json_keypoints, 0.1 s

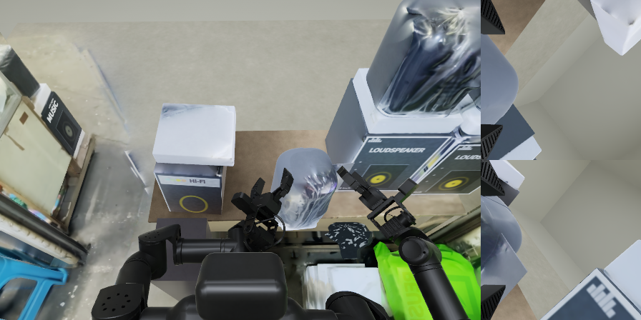R 512 -361 368, 87 47 -15, 23 -65 -73, 108. L 499 -123 368, 95 -27 -17, -7 -69 72, 107. Camera -11 -11 1258, 53 1 -85, 0 -100 -1
{"right": {"points": [407.5, -417.7, 385.5, 497.2, -319.6, 414.3, 526.5, -402.4, 321.4]}, "left": {"points": [385.0, -90.4, 389.0, 494.3, -167.0, 414.4, 502.8, -79.5, 322.3]}}

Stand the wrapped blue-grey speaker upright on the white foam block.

{"right": {"points": [425.2, -397.3, 379.8, 514.1, -298.5, 408.7, 544.1, -381.0, 315.8]}, "left": {"points": [395.3, -104.0, 386.8, 503.0, -183.8, 409.4, 511.5, -96.2, 316.7]}}
